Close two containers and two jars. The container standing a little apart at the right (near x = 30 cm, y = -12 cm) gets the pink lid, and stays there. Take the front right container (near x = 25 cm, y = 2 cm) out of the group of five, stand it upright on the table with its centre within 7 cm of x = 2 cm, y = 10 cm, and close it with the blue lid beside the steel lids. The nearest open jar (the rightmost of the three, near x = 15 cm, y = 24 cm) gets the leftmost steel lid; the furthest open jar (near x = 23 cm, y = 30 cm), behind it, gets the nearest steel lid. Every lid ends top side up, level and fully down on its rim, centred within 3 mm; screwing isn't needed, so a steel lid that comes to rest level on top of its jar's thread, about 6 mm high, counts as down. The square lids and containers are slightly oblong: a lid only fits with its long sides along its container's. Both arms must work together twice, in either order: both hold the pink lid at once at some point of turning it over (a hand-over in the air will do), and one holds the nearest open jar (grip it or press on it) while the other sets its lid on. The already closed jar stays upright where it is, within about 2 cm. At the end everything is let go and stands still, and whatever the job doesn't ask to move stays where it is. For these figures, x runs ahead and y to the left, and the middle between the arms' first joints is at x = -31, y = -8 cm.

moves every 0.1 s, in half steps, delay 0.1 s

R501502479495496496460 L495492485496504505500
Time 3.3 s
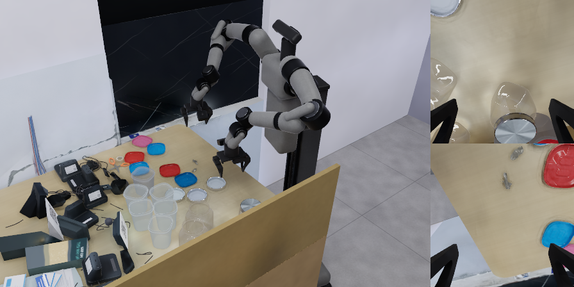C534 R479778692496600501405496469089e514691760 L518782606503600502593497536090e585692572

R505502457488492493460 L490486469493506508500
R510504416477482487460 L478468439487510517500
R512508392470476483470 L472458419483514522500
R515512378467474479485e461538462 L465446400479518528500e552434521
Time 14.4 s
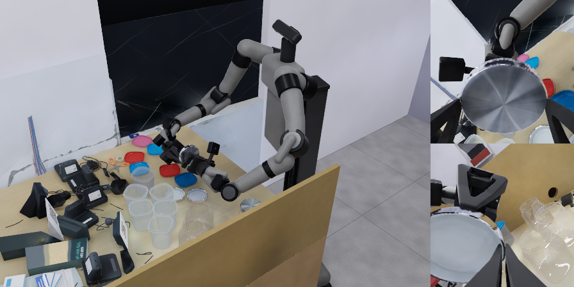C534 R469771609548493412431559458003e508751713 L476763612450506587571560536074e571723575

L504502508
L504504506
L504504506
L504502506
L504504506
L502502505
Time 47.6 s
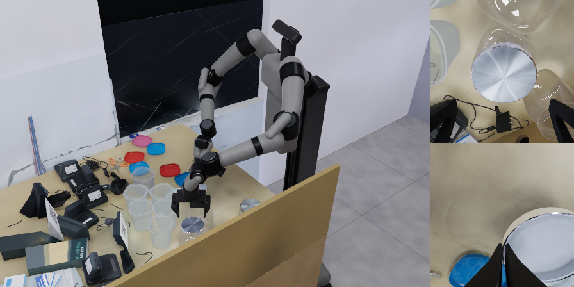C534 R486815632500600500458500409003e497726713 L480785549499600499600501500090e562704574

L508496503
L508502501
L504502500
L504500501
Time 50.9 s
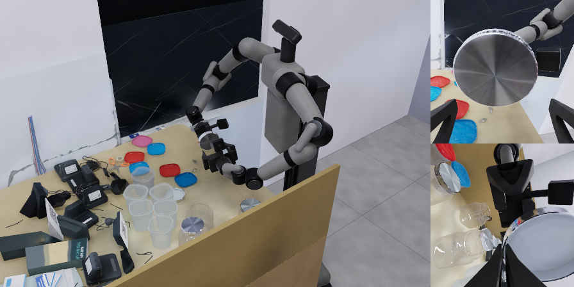C534 R499763626534505406468407483003e508734744 L500759620465496593592480534090e588708570

hold
hold
hold
hold
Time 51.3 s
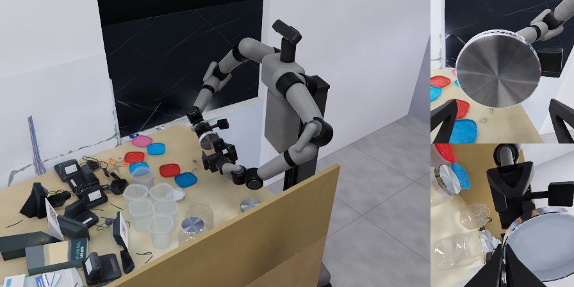C534 R499763626534505406468407483003e508734744 L499759620464496593592480534090e588709570

hold
L493502512506500502500
L487502525509500503500
L481492527511502504500
L482488519509500503500
L486480508505500504500
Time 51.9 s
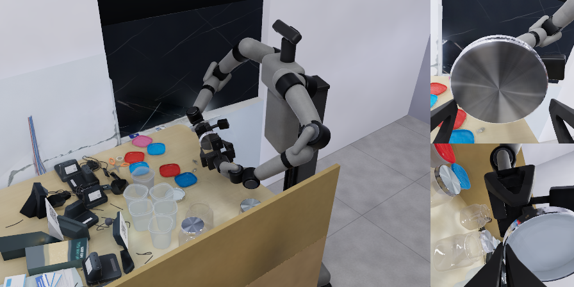C534 R499763626534505406468407483003e508734744 L497758625465490593593480532090e586711570

L489472502
L491472497
L492472497
L494482493
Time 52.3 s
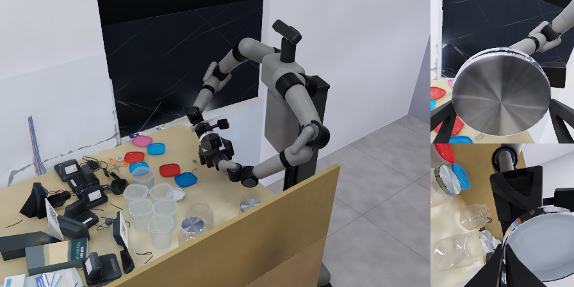C534 R499763626535505406468407483003e508734744 L496755626466489593593479532090e586711570

L495490496
L497494497500498500485
L497494497500498500485
L499494497499500502490
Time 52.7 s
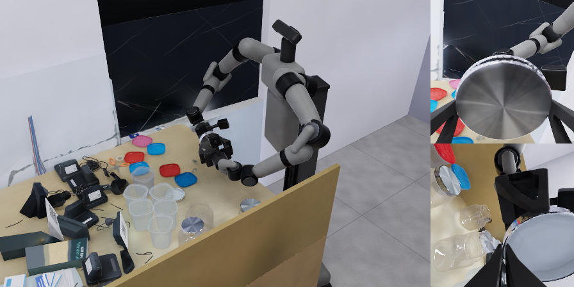C534 R500763626535505406468407483003e508734744 L496755625465489593592479532085e586710570

L496494499499500502491
L498494499499500502491
L498494499
L498494499
L498496499
L498496499
L498496499
L498496499
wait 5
R500500500500500500521
R500500500500500500521
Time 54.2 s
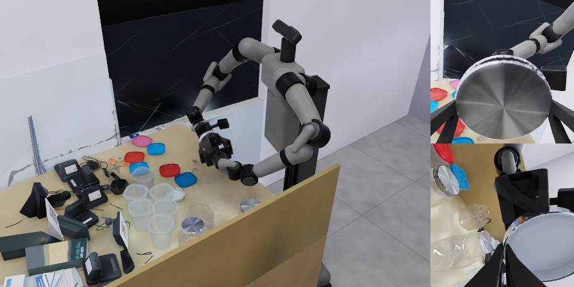C534 R499763626535504406468407484007e508734744 L496754625465489593592480532085e586710570

R500500500500500500516
L504508501
L504508501
L504506501
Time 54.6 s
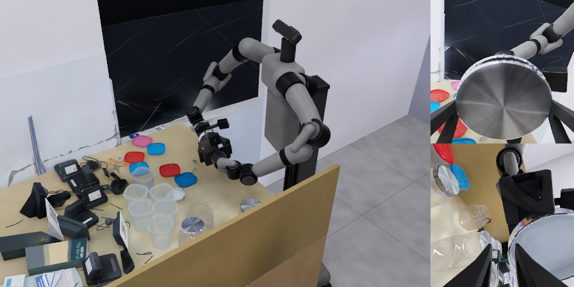C534 R500763626535505406468407483023e508733745 L495753625465489593593481533085e586710570

L502504501
L502504501
hold
R492500521
R485498539
R479510539504502518540 L500506487491504501490
R473518526508506537540 L501512475482510504490
R486522486510506555540e513512511 L500526449463520508490
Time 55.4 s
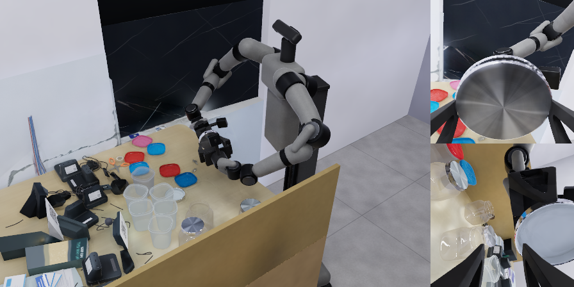C534 R497766632533513406480404480056e509732747 L496755623468493594594482531085e585709570

R496530458511508562533e511528498 L494530430449524511490
R507534441511508564521 L494532419442528513490
R512532438511506562508 L496536418440530512490
R510530438513506562500 L493538414440530512490
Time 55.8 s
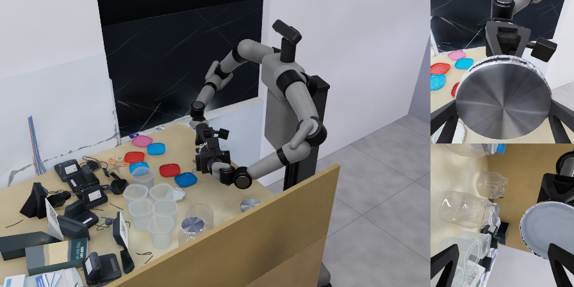C534 R495775621513537408530410468088e511737745 L496764605488534593599502513085e581707570

R508530439512506564500 L493538414440530512490
R510528438511506564500 L493536416439532514490
R508528437511506564500 L493534416439532514490
R509526435511506564500 L491532414439530514490
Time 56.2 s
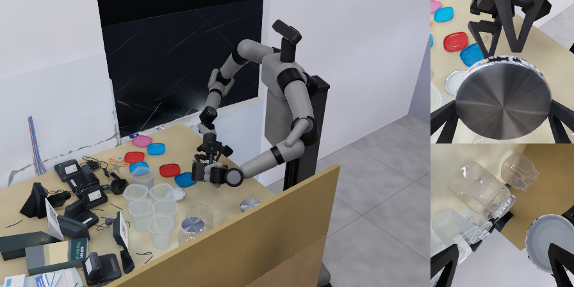C534 R496781611492546412562433459088e511742739 L496772589500566575599510491085e576707570

R506526436511506562500 L494532412440530512490
R506532438513506562500e486510433 L494534412440530512490
R504530437512506564500e479498424 L492534412439530514490
R494530430512506564500 L489532415443530515490
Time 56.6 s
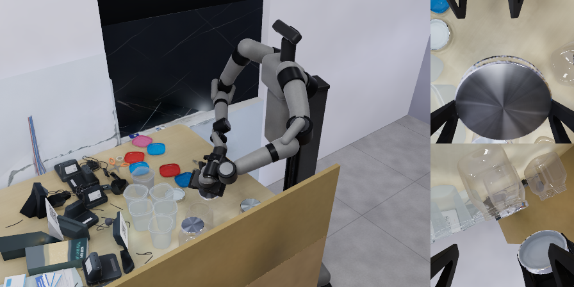C534 R497791599463545419583477450088e509745723 L496781569506594533592508462085e572706571

R486532422509506561500 L490528417446528512490e489490502
R482534427505502538500e470460385 L486530446458522510490e492494504
R473526435501500520500 L483532470465518508490
R471516453497500508500 L484526498481508506490
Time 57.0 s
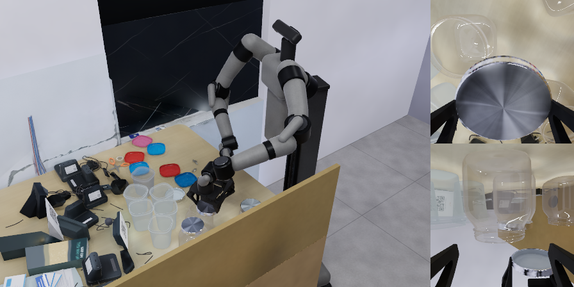C534 R494800588451540422585501447088e506742708 L494785557502600505585501448085e571706571

R490512469 L484520520495502502490
R499506485e497486473 L493514512
R499498491e494484483 L494506504
R500494494 L496502499
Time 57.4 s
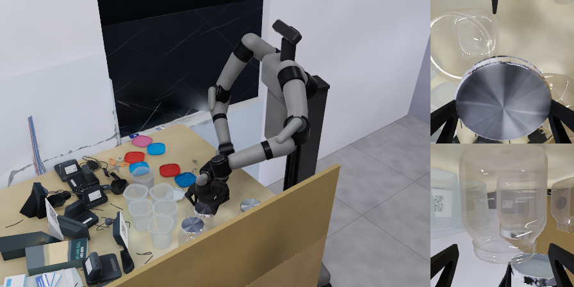C534 R492802584451538421585500447088e506741702 L492788560502600504585501447085e571707571

R500494496 L497500497
R499496497 L496500499
R499496497 L496502499
hold
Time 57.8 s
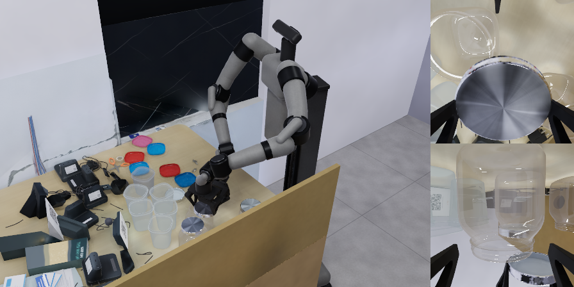C534 R492801584451538421585500447088e506740701 L492788560502600503585500447085e571707571

hold
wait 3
R490502486
R482506474
R482510468
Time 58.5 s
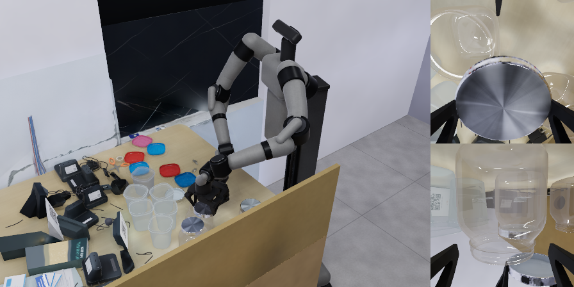C534 R490802582451538421585501448088e506740698 L492788560501600503585500447085e571707571

R485510467e504482448
R498514478e501478456
R500508487
R502504494500500500495
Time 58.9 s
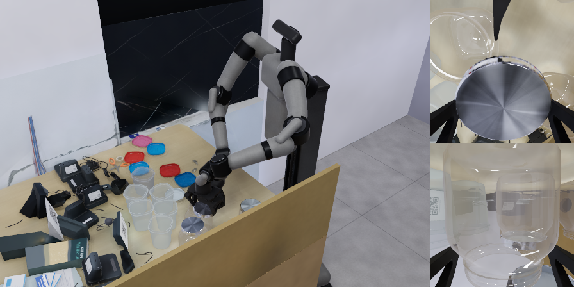C534 R487803577451537421585500447088e507738691 L492788560501600503585500447085e571707571

R504506501500500500495
R504504501500500500495
R504504501500498500495
R504504501502498501495
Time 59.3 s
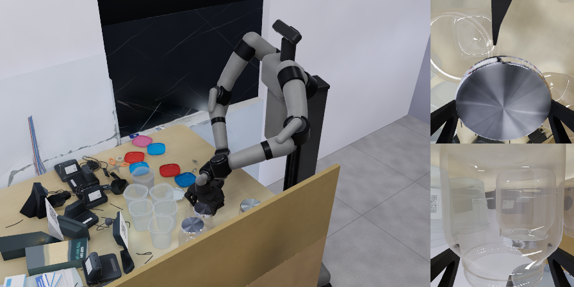C534 R486803577450537422585500447084e507738691 L492788560501600503585500447085e571707571

R504504501502500501495
R504504501500500500507
R504502500
R504504501
